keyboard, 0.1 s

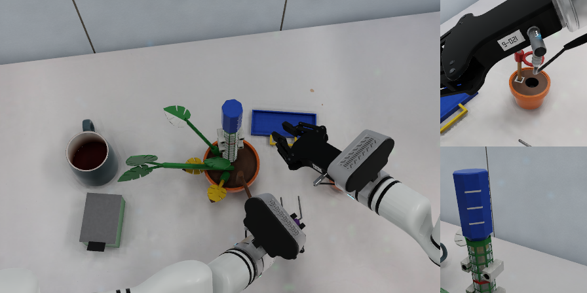R 108 890 362, -64 42 65, 72 2 70, 21. L 130 956 219, 51 71 48, 63 7 -77, 15. Camera 1030, 0 94 35, 100 0 0

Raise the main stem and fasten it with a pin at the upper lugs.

L> a1 r6 j1 x15
